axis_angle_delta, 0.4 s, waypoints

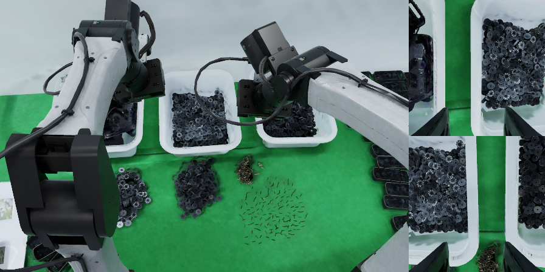R 364 -48 152, 43 16 -89, -2 -98 -19, 45. L 409 166 161, 33 -17 -93, 2 -98 19, 46. Camera -74 84 751, 53 -4 -85, -8 -100 0

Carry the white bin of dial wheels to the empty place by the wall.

right position: 0.2 0.3 0.7; rotation: 0.87 -0.33 0.36 1.4; gripper: 4.6
left position: 0.1 -0.2 0.2; rotation: -0.88 -0.07 -0.46 0.8; gripper: 4.6
